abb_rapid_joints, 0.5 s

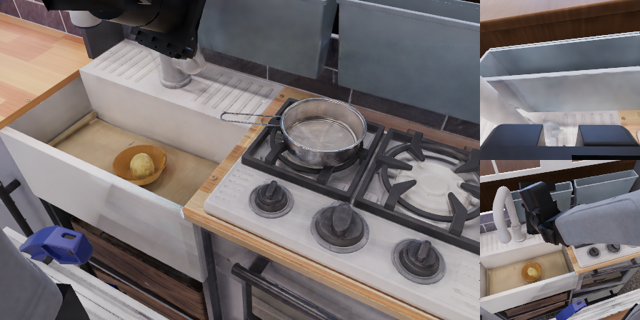R joints 25 92 48 11 14 20, 399 153 73, 84 12 -53, 3 -99 -16, 6. Camera 11 -155 351, 61 37 -70, 50 -87 -3
MoveAbsJ [24.6,92.3,48.1,10.6,14.1,20.0], vmax, fine, tool0;
g_MoveTo 5.8;

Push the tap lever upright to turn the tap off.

MoveAbsJ [23.8,94.7,52.2,9.0,11.9,19.3], vmax, fine, tool0;
g_MoveTo 6.2;
